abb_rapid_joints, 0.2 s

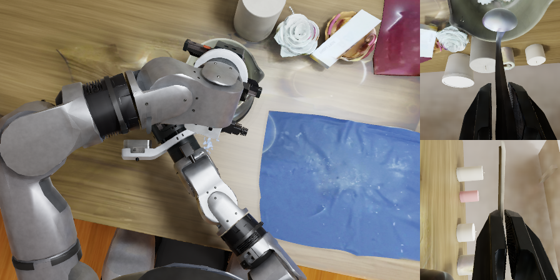R joints -29 3 46 17 -73 9 -8, 313 134 122, 73 68 4, 2 -8 100, 3. L joints -121 43 -95 6 19 -26 -62, 355 20 224, 57 -6 -82, 12 99 0, 13. Camera 141 33 870, 14 -2 -99, 21 -98 5
T_ROB_R: MoveAbsJ [-28.9,3.4,46.1,17.1,-73.3,9.1,-7.8], vmax, fine, tool0;
T_ROB_R: g_MoveTo 2.9;
T_ROB_L: MoveAbsJ [-120.7,43.4,-94.7,6.4,19.1,-26.4,-62.1], vmax, fine, tool0;
T_ROB_L: g_MoveTo 13.4;

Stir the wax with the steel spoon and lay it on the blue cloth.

T_ROB_R: g_MoveTo 0.0;
T_ROB_L: MoveAbsJ [-118.1,42.0,-95.8,7.4,21.9,-24.9,-59.8], vmax, fine, tool0;
T_ROB_L: g_MoveTo 0.0;
